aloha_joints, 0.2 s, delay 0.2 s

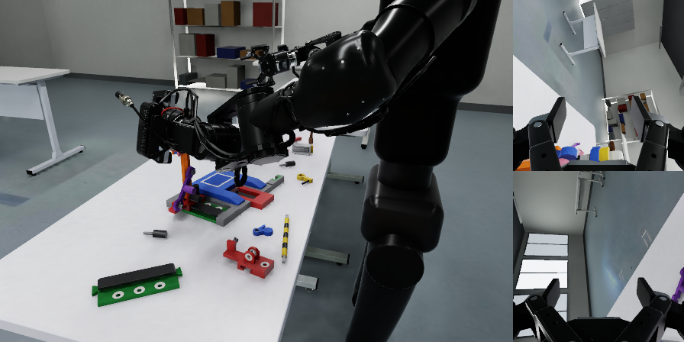R joints 44 -45 33 51 -24 34 13, 564 -303 269, 80 56 -21, -12 -20 -97, 87. L joints -34 46 -31 -70 36 -8 -28, 523 291 252, 88 -46 -9, -5 -28 96, 66. Camera 28 912 470, 34 -85 -40, -93 -37 0
[-0.590, 0.810, -0.537, -1.226, 0.624, -0.148, -0.485, 0.76, 0.775, -0.781, 0.571, 0.882, -0.425, 0.601, 0.235, 1.00]

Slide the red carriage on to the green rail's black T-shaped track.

[-0.500, 0.954, -0.481, -1.381, 0.746, -0.048, -0.484, 0.75, 0.800, -0.919, 0.528, 0.890, -0.526, 0.742, 0.210, 1.00]
